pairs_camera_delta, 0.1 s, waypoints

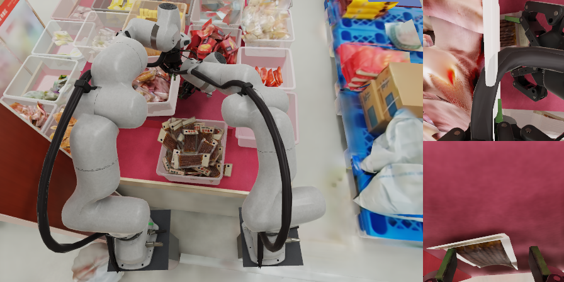R -160 -268 1354, -58 29 76, -17 87 -46, 81. L -184 -309 1202, -7 55 83, 100 9 2, 7. Camera 1181, 0 -45 -89

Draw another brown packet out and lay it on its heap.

R: position x=-4 y=-5 z=+9 rotation rx=+0.7 ry=-0.1 rz=+0.6 grip=+1 | L: position x=+0 y=+0 z=+0 grip=-7
